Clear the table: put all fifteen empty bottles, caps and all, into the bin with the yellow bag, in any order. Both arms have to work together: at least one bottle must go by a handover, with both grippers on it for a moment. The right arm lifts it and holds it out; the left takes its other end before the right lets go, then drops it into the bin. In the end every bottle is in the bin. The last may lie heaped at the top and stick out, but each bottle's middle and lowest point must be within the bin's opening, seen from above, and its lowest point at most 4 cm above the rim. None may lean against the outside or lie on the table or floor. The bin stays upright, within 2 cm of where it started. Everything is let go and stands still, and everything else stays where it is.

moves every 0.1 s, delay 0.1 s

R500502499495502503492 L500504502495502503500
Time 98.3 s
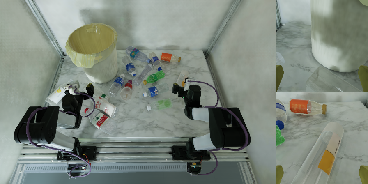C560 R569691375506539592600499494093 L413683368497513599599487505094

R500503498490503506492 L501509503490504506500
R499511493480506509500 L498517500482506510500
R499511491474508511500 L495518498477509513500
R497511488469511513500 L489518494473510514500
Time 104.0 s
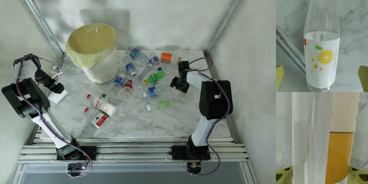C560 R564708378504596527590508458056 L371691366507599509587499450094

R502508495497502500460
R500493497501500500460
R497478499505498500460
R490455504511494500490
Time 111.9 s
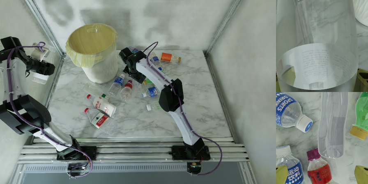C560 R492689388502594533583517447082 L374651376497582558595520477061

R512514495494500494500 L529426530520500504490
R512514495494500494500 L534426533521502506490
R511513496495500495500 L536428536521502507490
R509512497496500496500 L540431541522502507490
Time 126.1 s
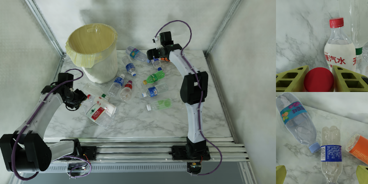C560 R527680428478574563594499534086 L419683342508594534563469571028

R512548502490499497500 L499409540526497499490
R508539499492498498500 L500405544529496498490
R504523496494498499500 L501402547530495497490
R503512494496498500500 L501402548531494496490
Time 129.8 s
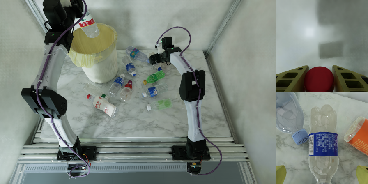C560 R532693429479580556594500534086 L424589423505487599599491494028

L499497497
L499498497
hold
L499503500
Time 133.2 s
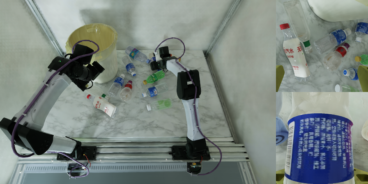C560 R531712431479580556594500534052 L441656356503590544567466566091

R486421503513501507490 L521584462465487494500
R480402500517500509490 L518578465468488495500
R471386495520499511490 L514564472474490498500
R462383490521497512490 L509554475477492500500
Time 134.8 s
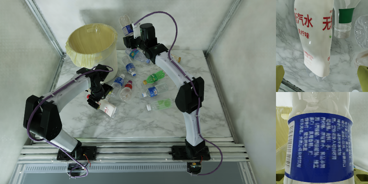C560 R482633417444528578582505557052 L448689343506600504553494584091

R444415481530496519490 L497506491494501502500
R442426480531496521490 L498504493496501502500
R443453481529496520490 L499501496
R445470482527497520490 L499500498
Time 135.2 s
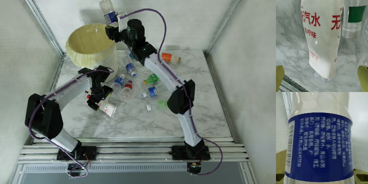C560 R460612410434497575575503566052 L447691341503600499554499584091

R457491489520498515490
R467500494514500512490
R482500498509501508490
R491495499507502506490
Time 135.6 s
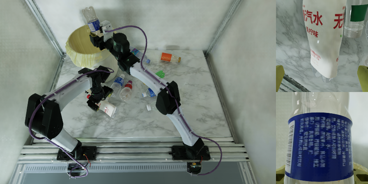C560 R441619406429481568569500573052 L447690341503600498554500584091

R503483499505503505490
R510474497503504504490
R511473497503504504490
R510473497503504504490
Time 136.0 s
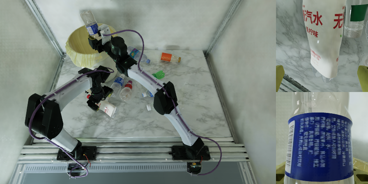C560 R439623407428481567568500573052 L447691341503600498555500584091

R511473497503504504490
R511473497503504504490
R511473497503504504490
R510473497503504504490
R510474496503503504490
R508474495503502503490
R507475494503501503490
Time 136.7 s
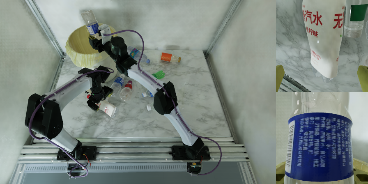C560 R440622407430480569570500571052 L447691341503600498555500584091

R506478494503501503490
R503486496502500502490
R500495498
R497503500
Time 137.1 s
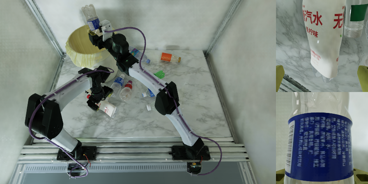C560 R442615406432476569571501570052 L447691341503600498555500584091

R497506501
R497506501
R497506501
R497505501
R497505501
R497506501
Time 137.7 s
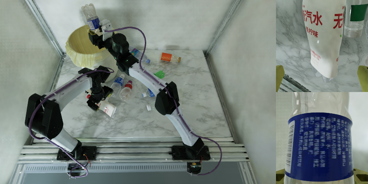C560 R443614406432475569571501570052 L447691341503600498555500584092

R497509502
R497511502
R497510502
R497510502
R497510502
R497510502
R497510502499500498540 L505512504502497498500
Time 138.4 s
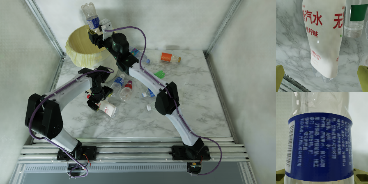C560 R443613406432475569571501570052 L447691341503600498555500584092

R497510502499500499540 L509524508505494497500
R505495493500497495534 L510534507505493497500
R513481483500493491500 L512537507505494497500
R529481477497490484500 L511534506504496498500
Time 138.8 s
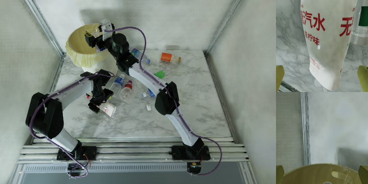C560 R442616406431477569571500571092 L448698340503600498553500585092

R547468469495487480500 L509531505503498498500
R576457473496488480500 L507525503502498499500
R593458479497489481500 L505520501501498499500
R595483492496493482500 L504513499
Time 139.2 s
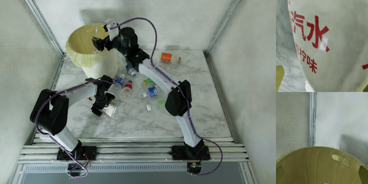C560 R454614401422496562562491578092 L448708339503600497552501585092

R587509502495494482500 L503509498500498500500
R573549516490495481500 L503504499500498500477
R565576525485495481500 L504501501501498499477
R566578524485495483500 L504497503502499499460
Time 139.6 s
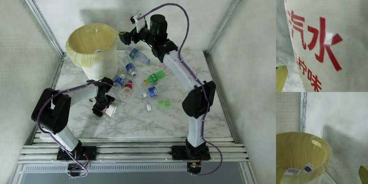C560 R483615407422510562560484578092 L448711338502600496552502585076

R568568521487495485500 L504493505502499499460
R569558520490495487500 L503493505502499499460
R568551519492495489500 L503492505502499499460
R568550517492495490500 L499478508506500501460
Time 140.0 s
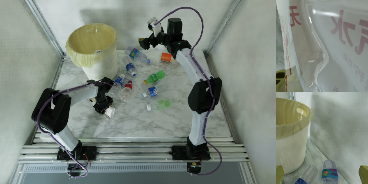C560 R507633418426527561559482579092 L448711338502600496552502585046

R568547516493495492500 L494463512509501502460
R568545515494496493500 L487442514514501504490
R568544513495496494500 L481426514518502505490
R567547512495496494500 L476412513522502506490
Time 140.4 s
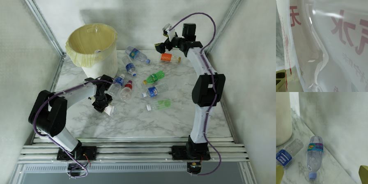C560 R531650427430537560558482579092 L447703340501600503553497585046

R566549511495496495500 L472407513524501507490
R564553510495497495500 L470404515526500506490
R563556508494497496500 L469403517527500505490
R556557506494497497500 L471406522526500506490
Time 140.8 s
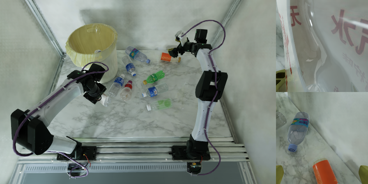C560 R554667434434544561558479579092 L442676346498596527554478581046

R549556504494497498500 L474410526525501506490
R536550500494497500500 L479411533526502506490
R525543498494497501500 L481410537527504505490
R513529496495497503500 L486410545528506505490
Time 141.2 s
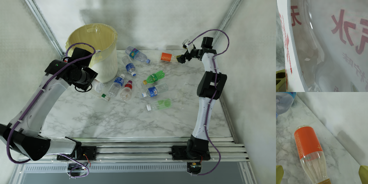C560 R571687439437550560558478579092 L436649354496586551556460572046

R507517495495498504500 L490413553528508506490
R502501492496499505500 L494419561527510509490
R500488492497499505500 L497420566528512510490
R500487491497499505500 L499422577531514513490
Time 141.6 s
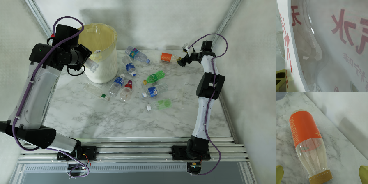C560 R574694440438551559557479579092 L434625370497572569563448557046

R500487491497499505500 L500423584534516516490
R500487491497499505500 L501450592531517520490
R500487491497499505500 L503475598528517524490
R500487491497499505500 L503503587522515523490
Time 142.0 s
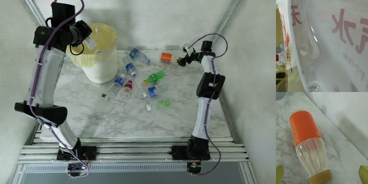C560 R574694440438551559557479579092 L432614395496556583578450537046

R500487491497499505500 L504514577518514521490
R500488492498500504500 L503514556515511516490
R501488494499500503500 L502509544513508511490
R501488496 L502502530510505506490
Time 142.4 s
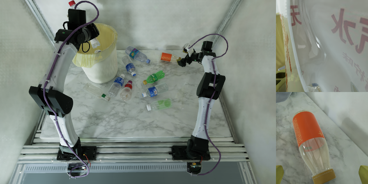C560 R573694438436551557557483580092 L433629415495553584591467526046

R500487498 L501497523509503502490
R499489500 L499482512510502499490
R499493500 L498469504511500496490
R499498500 L498466503511500496490
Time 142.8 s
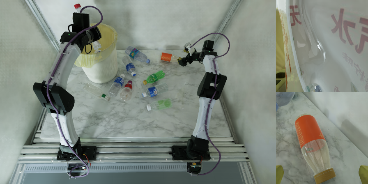C560 R574691437435550557558484580092 L433635418495554584593472524046

R500502500 L498466504511500496490
R500504500 L498466503511500496490
R500505500 L499467503511500496490
R500505500 L499467503511500496490
R500504500 L499466504511500496490
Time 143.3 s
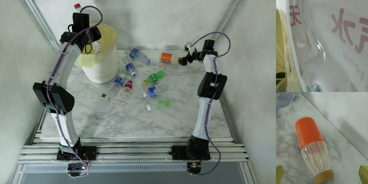C560 R574690437435550557558483580092 L433635418495554584593472524046

R500503501 L499467503511500496490
R500502501 L499470503510500497490
R500502501 L500479501508501497490
R500502501 L501484499505501498490
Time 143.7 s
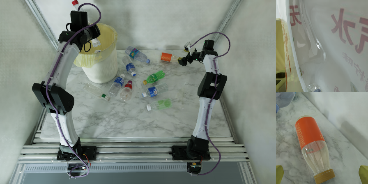C560 R574690437435550557558484580092 L433630420496549587593469522046

R500502501 L500487498504500499490
R500502501 L500494497
R500502501
R500502501 L500504500
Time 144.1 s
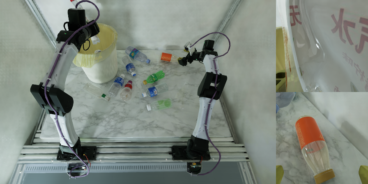C560 R574690437435550557558484580092 L433625419497545589592466520046

R500502501 L500508500
R500502501 L500509500
R500502501 L500509500
R500502501 L501508500
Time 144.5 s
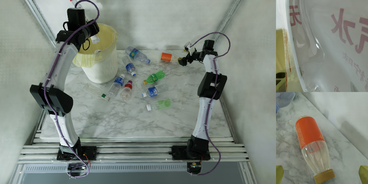C560 R574690437435550557558484580092 L433625419497544590592466520046

L501506500
L501505500
L501504500
L501504500
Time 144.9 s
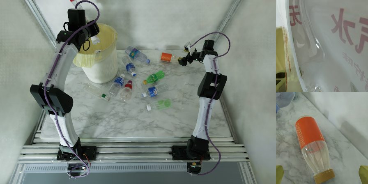C560 R574690437435550557558484580092 L433626419497545589592466520046

L500503500
L500502500
L500502501
L500502500
hold
R497508505 L499502501499500500540
R493516510501498499500 L499502500499500500540
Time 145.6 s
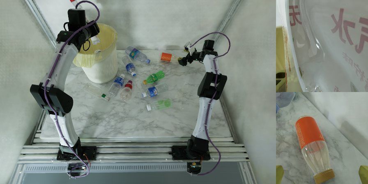C560 R574690437435550557558483580092 L433626419497545589592466520048

R492526516503498499500 L496494484497497500540
R489536518503498499500 L493486467495494499511
R487553507497499500500 L490486445490490500506
R488559501495499500500 L488483428487488500500
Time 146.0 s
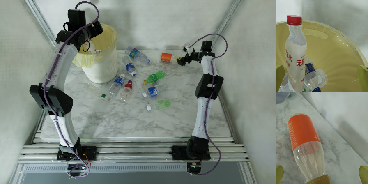C560 R572696442434548558556480580092 L431627416494549587591467524091

R492550497494500501500 L494485415486488499500
R496545496494501501500 L498494411485489498500
R497537495494501501500 L502512414484489496496
R497530495494501501500 L505526420485490493500
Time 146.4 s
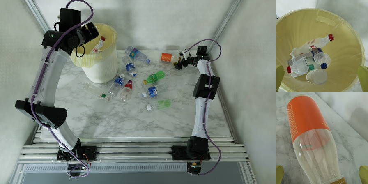C560 R570706441433549556555483581092 L432618392489556582588467535091

R497525496495501500500 L509543431485491490500
R497523496495501500500 L511551440487491487500
R497522496495501500500 L512560454488490485500
R497522496495501500500 L512565463488489484500
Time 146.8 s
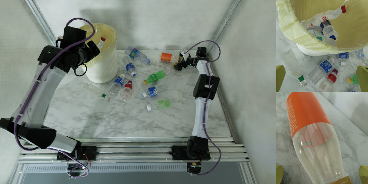C560 R570708441433550556555483581092 L435630370490569572582465545089

R497522496495501501482 L510576478486486485500
R497523496495501501482 L510585489484484486500
R497521496495501501464 L508588496483482487500
R498516496496501500473 L507588499482482489500
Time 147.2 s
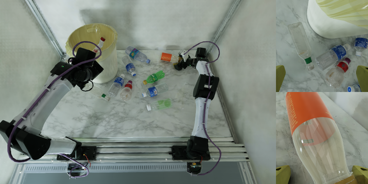C560 R570710441433550555556484582069 L436655361488581557571466562089

R500502498498501500460 L505584503481483492500
R502490499500501499460 L503580504480484494500
R503489499500501499463 L500564506483487496500
R503489499500501499464 L497552506485489498500
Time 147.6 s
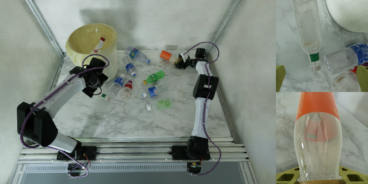C560 R569711441433550555556485582036 L438680361486591539558476578089

R503489499500501499464 L496537502488493499500
R502489499500501499464 L496528499490496500500
R503489499 L496515496493498501500
R502490499 L495508494495500502500
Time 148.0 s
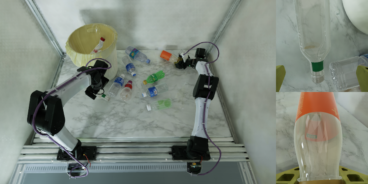C560 R569711441433550555556485582036 L437690363484594529553484583089

R502490499 L496506494495500502500
R502490499 L496506494495500502500
R501490500 L496506494495500502500
R500491500 L496506494495500502500
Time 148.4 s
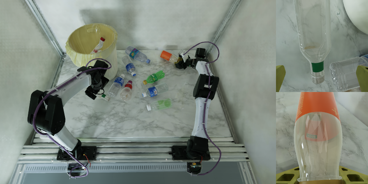C560 R570711441434551555556485581036 L437690363484594529553484583089

R500491501 L496506494495500502500
R500491501 L496506495496500502500
R499492501 L496505495496500501500
R499493501 L497504495496500501500
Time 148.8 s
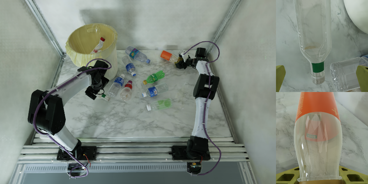C560 R570710440435552555557486581036 L437691363484595528553485583089

R499495501 L497502496
R499498501 L499501497
hold
hold
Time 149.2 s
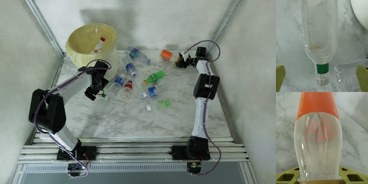C560 R570709441435552556557485581036 L436692361482595525553488584089

L501498502
hold
hold
hold
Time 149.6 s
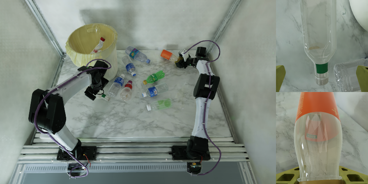C560 R570709441435552556557485581036 L436692362482595525553488584089

hold
R497474503504500502490
R496448506507502503490
R489429504507504505490
R482416501507506507490
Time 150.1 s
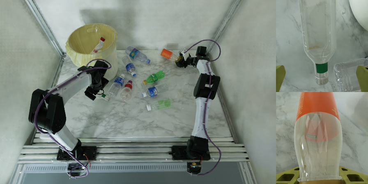C560 R570704441435550557558485580036 L436692362483595525553488584089

R467411496506505508490
R456414493504505508490
R447424491503505508490
R444432490502506508490
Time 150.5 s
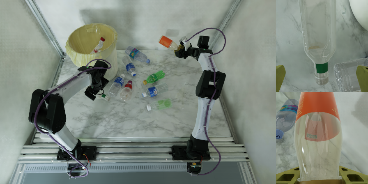C560 R559676439433541561561484578036 L436692362483595525553488584089

R445438490501508508490
R447440492502510507490
R448440492503511508490
R449438492505512508490
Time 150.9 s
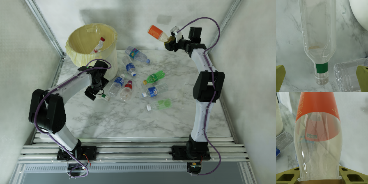C560 R538655433429534562562487578036 L436692362483595525553488584089

R448431490507512510490
R448424490509513511490
R447431490508513512490
R446439492507513512490
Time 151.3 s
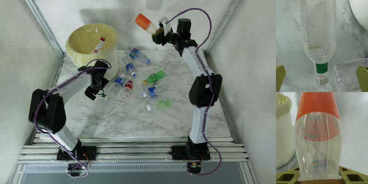C560 R516636426428525564564489576036 L436692362483595525553488584089

R443458497505513512490
R440471501503513511490
R437472499504513511490
R435470498505512512490
